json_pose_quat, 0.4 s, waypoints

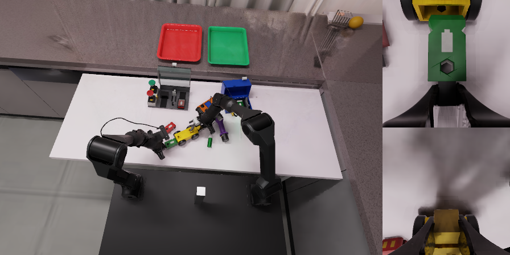R 310 0 32, -24 40 -89, -86 -52 -1, 22. L 197 179 25, 20 -35 -92, -86 -51 0, 16. Camera -179 37 995, 46 0 -89, 5 -100 2
{"right": {"position": [0.310, 0.000, 0.032], "rotation": [0.121, -0.846, 0.477, 0.207], "gripper": 0.022}, "left": {"position": [0.197, 0.179, 0.025], "rotation": [0.103, 0.851, -0.483, 0.177], "gripper": 0.016}}

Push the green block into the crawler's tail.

{"right": {"position": [0.311, -0.001, 0.032], "rotation": [0.122, -0.844, 0.478, 0.210], "gripper": 0.000}, "left": {"position": [0.201, 0.185, 0.037], "rotation": [0.106, 0.849, -0.480, 0.195], "gripper": 0.000}}
